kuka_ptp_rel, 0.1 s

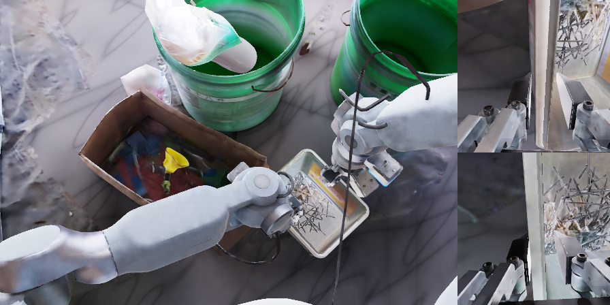R joints 24 45 -120 89 -72 25 -7, 341 -317 90, -3 6 -100, -47 88 7, 24. L joints 23 -86 59 -78 -143 -13 -61, 265 -202 101, -5 -28 -96, 45 -86 23, 25. Camera 103 -26 1188, 31 -7 -95, -24 -97 0

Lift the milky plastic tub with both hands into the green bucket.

R: PTP_REL {A1 0.04, A2 0.18, A3 -0.02, A4 -0.01, A5 0.25, A6 0.16, A7 -0.37}
R: GRIP(0.0)
L: GRIP(0.0)
